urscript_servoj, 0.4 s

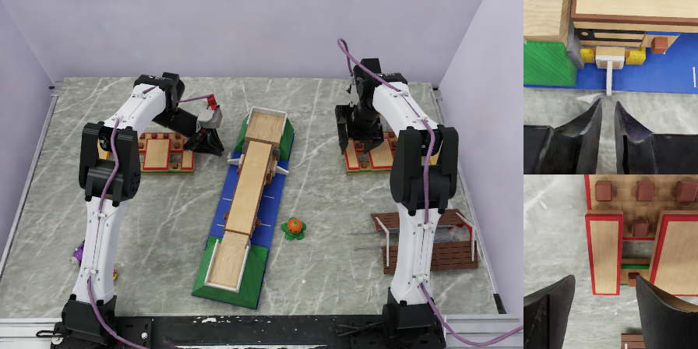R joints 4 129 107 -57 0 2, 455 -270 59, 22 2 -98, 4 -100 -1, 57. L joints -14 145 123 -73 62 92, 446 75 63, -20 -86 -48, -98 22 1, 11. Camera -189 9 974, 52 -4 -85, -2 -100 3
servoj([0.0670, 2.2433, 1.8654, -0.9975, -0.0044, 0.0377]) # right
rq_move(88) # right
servoj([-0.2380, 2.5281, 2.1522, -1.2710, 1.0766, 1.6001]) # left
rq_move(222) # left

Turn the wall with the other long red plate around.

servoj([0.0683, 2.2409, 1.8682, -0.9643, -0.0016, 0.0384]) # right
